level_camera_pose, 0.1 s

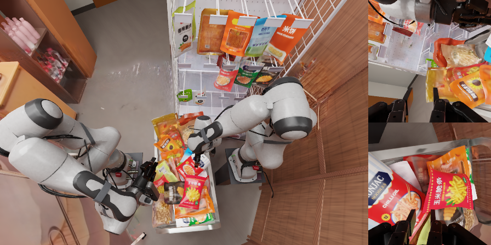R 84 1094 216, -6 85 -53, -11 -53 -84, 26. L -152 915 192, 37 35 86, 19 88 -44, 35. Camera 1275, 1 91 42, 100 -1 0
R521774304494585447489447416026 L462729298537535586519588456035

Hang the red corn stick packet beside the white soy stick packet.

R521775302490585448492448415026 L462729298537535586519588456034
